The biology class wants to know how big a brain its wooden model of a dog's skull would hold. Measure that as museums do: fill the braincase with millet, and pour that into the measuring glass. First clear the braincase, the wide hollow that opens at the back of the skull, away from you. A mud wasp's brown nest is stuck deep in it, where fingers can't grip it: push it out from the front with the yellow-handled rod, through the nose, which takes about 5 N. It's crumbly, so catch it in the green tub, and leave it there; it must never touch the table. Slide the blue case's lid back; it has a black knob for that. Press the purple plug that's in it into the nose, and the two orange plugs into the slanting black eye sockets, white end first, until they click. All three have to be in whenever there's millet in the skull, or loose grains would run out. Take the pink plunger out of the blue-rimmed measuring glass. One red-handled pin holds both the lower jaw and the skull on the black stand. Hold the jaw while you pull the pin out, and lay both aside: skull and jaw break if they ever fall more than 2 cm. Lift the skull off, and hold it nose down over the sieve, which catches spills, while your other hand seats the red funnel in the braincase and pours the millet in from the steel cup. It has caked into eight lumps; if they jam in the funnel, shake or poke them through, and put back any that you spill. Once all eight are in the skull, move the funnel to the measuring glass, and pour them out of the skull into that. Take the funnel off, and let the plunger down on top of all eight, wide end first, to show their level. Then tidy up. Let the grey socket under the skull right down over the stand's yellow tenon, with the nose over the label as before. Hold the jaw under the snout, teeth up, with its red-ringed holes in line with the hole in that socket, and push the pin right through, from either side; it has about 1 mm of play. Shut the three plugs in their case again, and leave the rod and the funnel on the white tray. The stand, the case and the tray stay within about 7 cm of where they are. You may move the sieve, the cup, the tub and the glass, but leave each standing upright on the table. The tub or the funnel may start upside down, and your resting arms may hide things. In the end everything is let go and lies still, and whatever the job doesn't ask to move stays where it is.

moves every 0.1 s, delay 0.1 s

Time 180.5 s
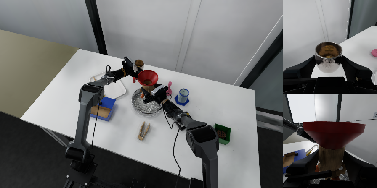C554 R511681395440499580580503560064 L499703454568532566563520425073

L499427504517487512490
L496424501517487513490
L493422494515487514490
L490421489514487515490
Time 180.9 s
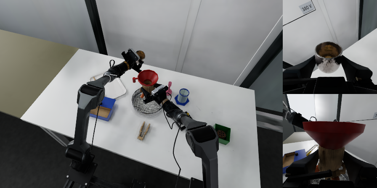C554 R511681395440499580580503560064 L499683455551530580567543440073

L487423480510488517490
L485425472507490518490
L484433461502493518490
L485440453499497519490
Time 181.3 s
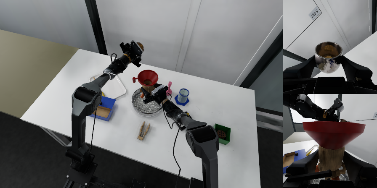C554 R511681395440499580580503560064 L494663448533533588563562453073

L492454452496503517490
L497465454495507513490
L500472461496509511490
L504477462497512509490
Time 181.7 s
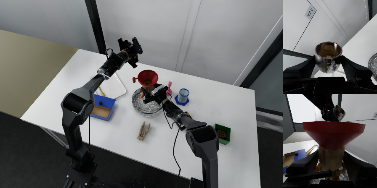C554 R511681395440499580580503560064 L491652433527546584547570446073

L507478460497514508490
L507479469499512505490
L510479468500515504490
L512480465500518504490
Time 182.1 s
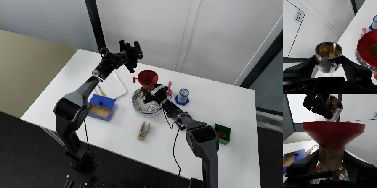C554 R511681395440499580580503560064 L493650420533557575532569435073

L509482475502514502490
L510483476503516501490
L512484475503518500490
L509485482504514500490
